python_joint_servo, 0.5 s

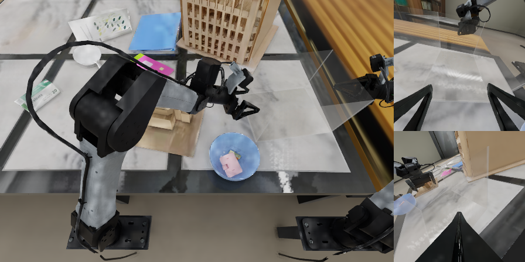R joints -33 137 108 -83 -72 -95, 429 -401 115, 42 86 -29, 81 -50 -31, 0. L joints -34 127 76 26 48 9, 386 -98 97, 9 -95 -29, -97 -15 17, 98. Camera 2 77 556, 50 0 -87, 0 -100 0
right.servo_j([-0.584, 2.396, 1.881, -1.447, -1.248, -1.656])
right.gripper.move(0.000)
left.servo_j([-0.588, 2.222, 1.322, 0.449, 0.834, 0.164])
left.gripper.move(0.098)

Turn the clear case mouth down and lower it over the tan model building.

right.servo_j([-0.608, 2.463, 1.954, -1.505, -1.233, -1.713])
left.servo_j([-0.563, 2.194, 1.283, 0.438, 0.863, 0.203])
